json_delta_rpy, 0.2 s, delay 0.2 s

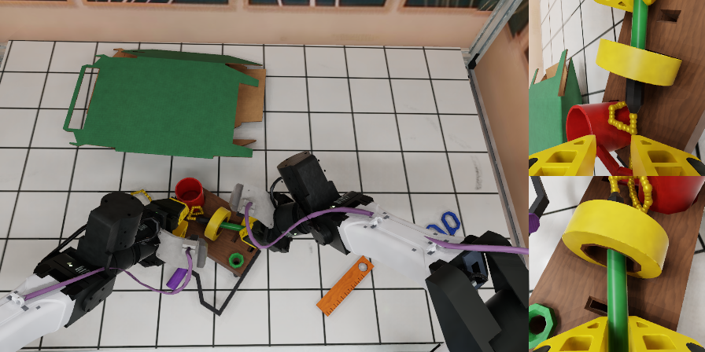R 278 -18 68, 9 70 -71, 98 -21 -8, 11. L 288 98 103, 59 -54 -60, -65 12 -75, 23. Camera 1 -4 859, 44 -5 -90, -3 -100 5

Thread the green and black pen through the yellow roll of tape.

{"right": {"position": {"x": -3.5, "y": 0.3, "z": -0.6}, "rotation": {"roll": -1.5, "pitch": 0.5, "yaw": -5.1}, "grip": 0.00}, "left": {"position": {"x": 0.3, "y": 0.1, "z": 0.2}, "rotation": {"roll": -0.1, "pitch": -0.2, "yaw": 0.0}, "grip": 0.23}}
